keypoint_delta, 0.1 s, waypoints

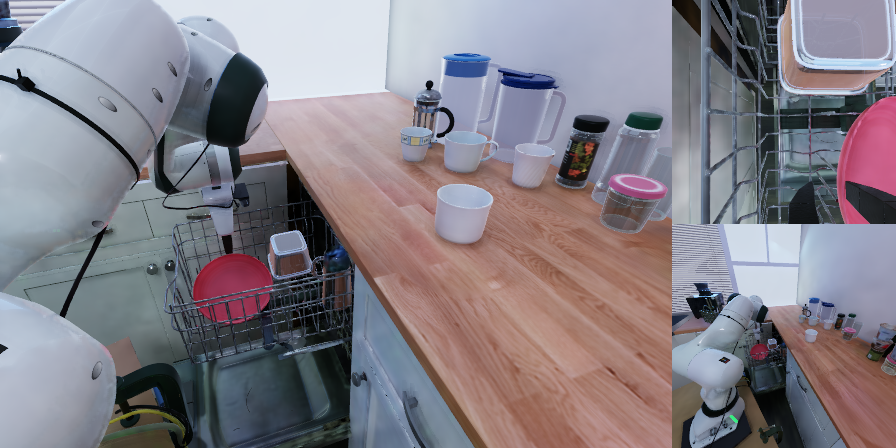R -292 565 820, 2 100 -3, 33 -4 -94, 32. Camera 389, 0 52 85, 100 1 0

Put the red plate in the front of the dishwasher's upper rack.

R505434483494502506506496478
